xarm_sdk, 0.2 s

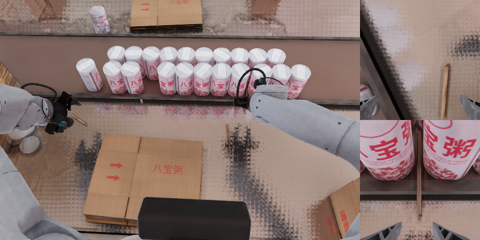R 565 -186 82, 57 0 -82, 0 -100 0, 25. L 496 422 85, 50 -20 -84, -73 43 -53, 70. Camera 9 4 880, 51 6 -86, 6 -100 -3
right.set_servo_cartesian([564.7, -186.3, 82.0, 180.0, -35.1, -0.1])
right.set_gripper_position(252)
left.set_servo_cartesian([495.9, 421.9, 84.7, -147.7, 3.9, -118.0])
left.set_gripper_position(723)

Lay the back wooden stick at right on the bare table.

right.set_servo_cartesian([576.6, -186.3, 65.1, 180.0, -35.1, 0.3])
right.set_gripper_position(263)
left.set_servo_cartesian([495.9, 422.1, 84.7, -147.6, 3.9, -118.0])
left.set_gripper_position(720)
